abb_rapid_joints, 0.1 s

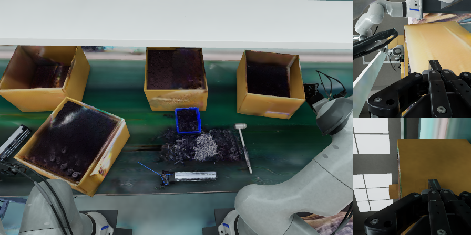R joints -45 48 -1 -96 114 114 124, 670 -711 127, 97 21 -12, -12 -3 -99, 0. L joints 96 49 -33 -104 -6 67 64, 209 563 139, -13 -99 -11, 1 11 -99, 0. Camera -8 -11 942, 50 -4 -87, -2 -100 3
T_ROB_R: MoveAbsJ [-45.1,48.0,-0.8,-95.9,113.8,113.9,124.2], vmax, fine, tool0;
T_ROB_R: g_MoveTo 0.0;
T_ROB_L: MoveAbsJ [96.2,48.9,-32.9,-103.5,-6.3,66.6,63.6], vmax, fine, tool0;
T_ROB_L: g_MoveTo 0.3;

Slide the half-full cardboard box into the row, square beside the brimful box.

T_ROB_R: MoveAbsJ [-43.7,47.6,0.5,-96.4,113.2,114.0,123.9], vmax, fine, tool0;
T_ROB_R: g_MoveTo 0.3;
T_ROB_L: g_MoveTo 0.0;
